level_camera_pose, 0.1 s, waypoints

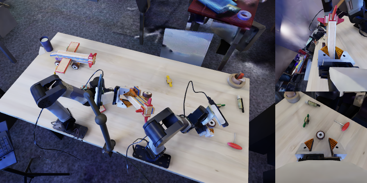R 401 998 407, 71 67 24, 33 0 -95, 77. L -20 860 497, 98 7 -18, -17 77 -62, 31. Camera 1037, 0 85 53, 100 0 0
R600750352571567524533500405077 L495715374598507482483577438031

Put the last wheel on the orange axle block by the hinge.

R600750352570567524533500405077 L495715374598506481484577439000
